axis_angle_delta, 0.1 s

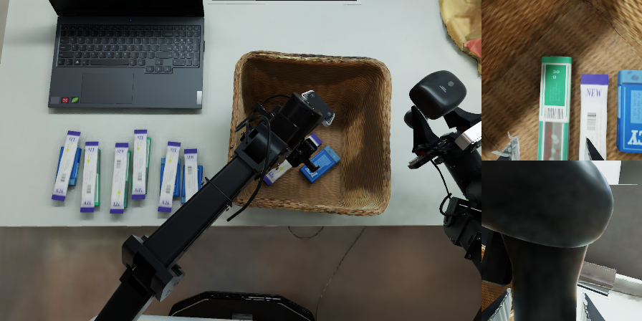R 496 -295 224, 81 57 17, 58 -82 0, 46. L 471 -70 90, 41 -27 -87, -70 -70 -11, 44. Camera 214 24 914, 23 1 -97, 6 -100 0

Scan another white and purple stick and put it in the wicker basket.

right position: 0.0 0.0 0.0; gripper: 0.1
left position: -2.4 2.2 7.3; rotation: 0.13 -0.53 0.83 5.5; gripper: 4.5
